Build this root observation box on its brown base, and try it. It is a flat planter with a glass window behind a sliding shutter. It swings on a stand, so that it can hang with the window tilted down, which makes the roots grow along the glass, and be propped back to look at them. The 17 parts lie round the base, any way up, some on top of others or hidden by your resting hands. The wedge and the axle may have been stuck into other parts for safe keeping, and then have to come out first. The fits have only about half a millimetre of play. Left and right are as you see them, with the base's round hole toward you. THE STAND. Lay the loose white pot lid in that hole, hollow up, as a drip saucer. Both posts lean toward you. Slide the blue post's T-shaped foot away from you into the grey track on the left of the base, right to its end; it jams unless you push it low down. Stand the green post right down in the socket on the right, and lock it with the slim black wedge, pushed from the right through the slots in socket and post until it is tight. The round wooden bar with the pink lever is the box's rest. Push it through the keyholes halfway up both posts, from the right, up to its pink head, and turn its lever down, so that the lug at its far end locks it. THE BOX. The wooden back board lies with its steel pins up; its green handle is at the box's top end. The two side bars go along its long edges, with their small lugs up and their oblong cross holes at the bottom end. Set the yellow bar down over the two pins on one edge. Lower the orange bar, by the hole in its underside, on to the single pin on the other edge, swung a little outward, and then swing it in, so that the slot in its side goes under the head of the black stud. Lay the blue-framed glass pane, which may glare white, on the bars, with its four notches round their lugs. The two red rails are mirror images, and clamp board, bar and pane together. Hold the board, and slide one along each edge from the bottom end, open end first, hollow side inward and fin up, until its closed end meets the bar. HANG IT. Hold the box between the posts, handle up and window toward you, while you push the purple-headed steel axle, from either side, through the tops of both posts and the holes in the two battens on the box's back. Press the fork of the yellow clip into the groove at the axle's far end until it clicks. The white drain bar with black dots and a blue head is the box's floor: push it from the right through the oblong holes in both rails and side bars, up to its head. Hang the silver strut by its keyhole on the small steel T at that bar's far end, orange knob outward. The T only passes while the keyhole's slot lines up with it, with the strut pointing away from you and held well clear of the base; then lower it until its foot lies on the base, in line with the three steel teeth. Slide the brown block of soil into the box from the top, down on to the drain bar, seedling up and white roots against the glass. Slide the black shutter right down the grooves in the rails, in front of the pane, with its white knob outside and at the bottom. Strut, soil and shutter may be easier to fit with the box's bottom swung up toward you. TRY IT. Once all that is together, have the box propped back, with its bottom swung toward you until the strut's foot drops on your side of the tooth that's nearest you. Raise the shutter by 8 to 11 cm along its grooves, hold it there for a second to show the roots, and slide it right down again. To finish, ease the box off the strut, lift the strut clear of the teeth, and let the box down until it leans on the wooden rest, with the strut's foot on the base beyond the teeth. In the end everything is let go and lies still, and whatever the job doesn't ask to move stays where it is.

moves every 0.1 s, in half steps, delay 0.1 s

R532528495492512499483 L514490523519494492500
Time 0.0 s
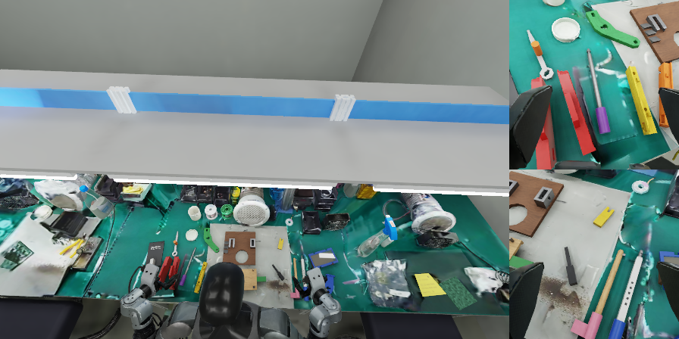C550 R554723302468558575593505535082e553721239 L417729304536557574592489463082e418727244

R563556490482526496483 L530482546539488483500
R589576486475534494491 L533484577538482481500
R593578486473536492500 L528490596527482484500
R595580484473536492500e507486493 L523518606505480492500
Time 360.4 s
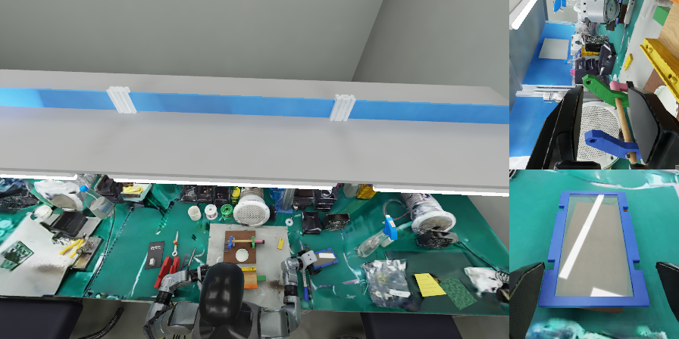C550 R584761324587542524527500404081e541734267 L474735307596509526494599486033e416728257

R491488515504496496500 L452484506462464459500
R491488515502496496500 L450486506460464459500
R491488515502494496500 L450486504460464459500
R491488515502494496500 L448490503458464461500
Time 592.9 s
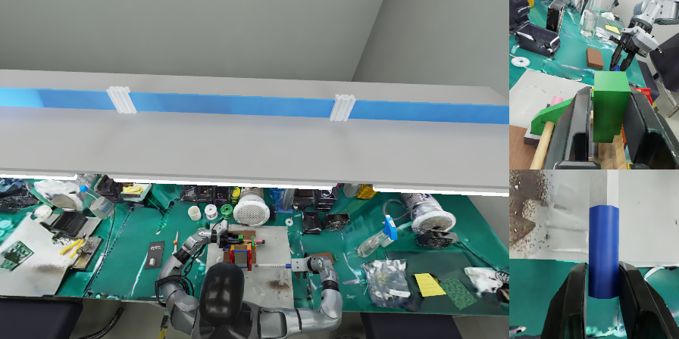C550 R551752316450585516498480598019e566697266 L493720334599513499503469405020e422715296

L497502514484496499490
L497502514484496501490
L497502514486498501490
L497504514484498501490
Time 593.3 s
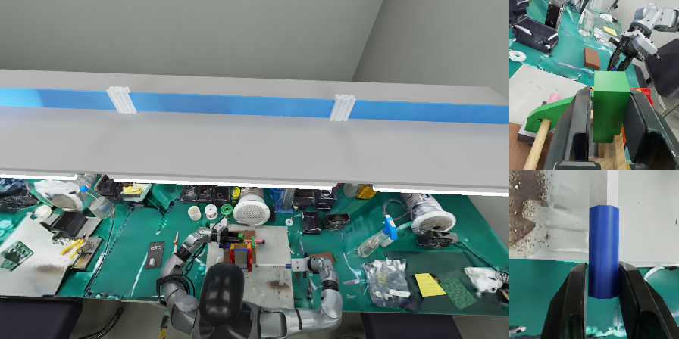C550 R551752316450585516498480598019e566697266 L493721335599512498503461408020e423714298

L497504514484496501490
L495504514484496501490
L495506514484496501490
L497506514482496502490
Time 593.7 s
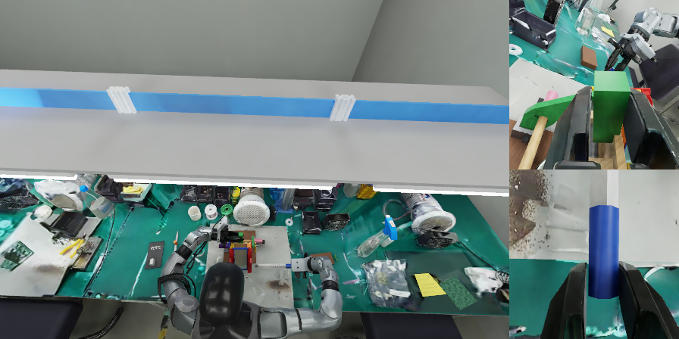C550 R551752316450585516498480598019e566697266 L493721336599512496502453412020e425714299

L497506514484496501490
L497504510490496501490
L497504508494496503490
L497504508
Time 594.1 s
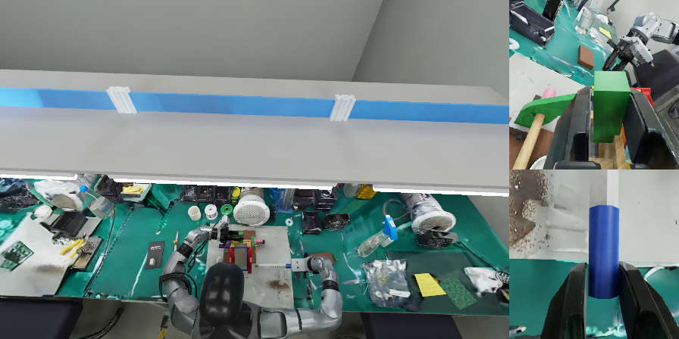C550 R551752316450585516498480598019e566697266 L493721337599511496502447415020e426713300

L497504508
L497504508
L497504508
L497504506
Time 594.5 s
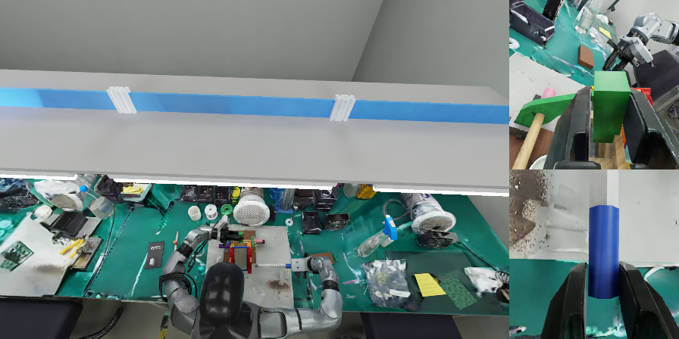C550 R551752316450585516498480598019e566697266 L493721337599511496502447416020e426713300

L499502506
L499502506
L497504506
L497502506
L497502506
L497504506
R496500500 L497504506
R494502503502498500490 L497502506
R492502503 L497502506
R492502503 L497504506
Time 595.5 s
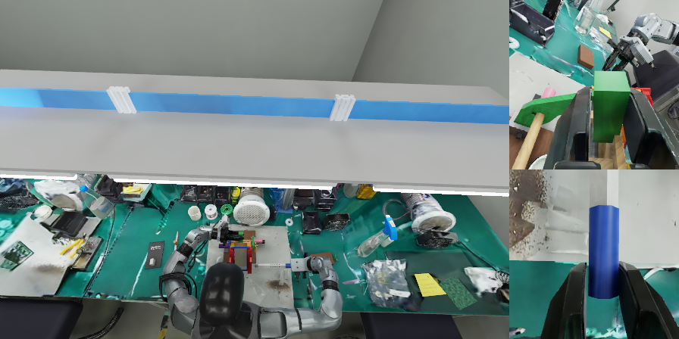C550 R551752316450585517498480598019e566697266 L493721337599511496502446416020e426713300

R488502501502498502490 L497504506
R490502503 L497502506
R490502503 L497504506
R492502503 L497502506
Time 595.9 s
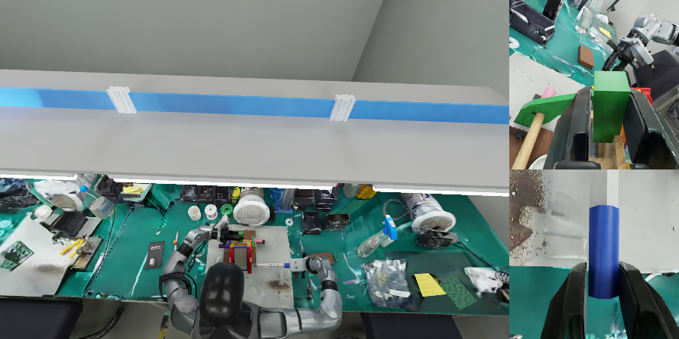C550 R549752316449584517498479598019e566697266 L493721337599511496502446416020e426713300

R492502503 L497504506
R496502500 L497504506
L497504506
L497504506
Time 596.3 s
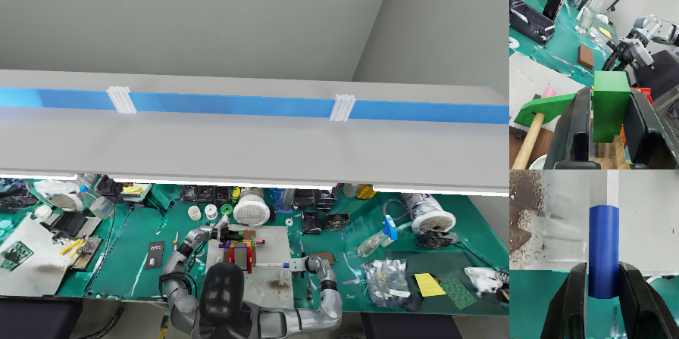C550 R549753317449584517498479598019e566697266 L493721337599511496502446416020e426713300

L497502506
L499502506
L498502504
L498502504
L498502504
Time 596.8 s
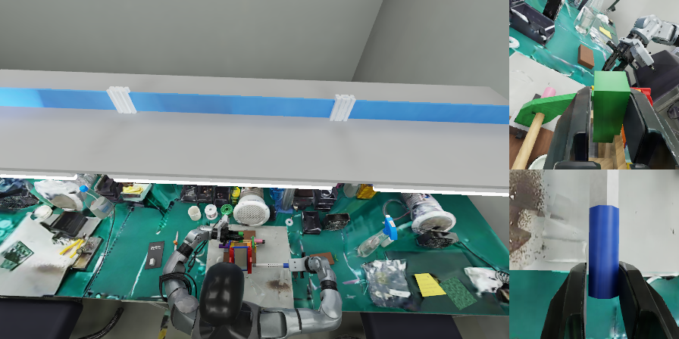C550 R549753317449584517498479598019e566697266 L493721337599511496503446416020e426713300

L498502504
L498502504
L498502504
L498502504
L498502504
L498502504
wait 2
R498500502
R496500500
R494500501
R494498501
R498498500
R498498500
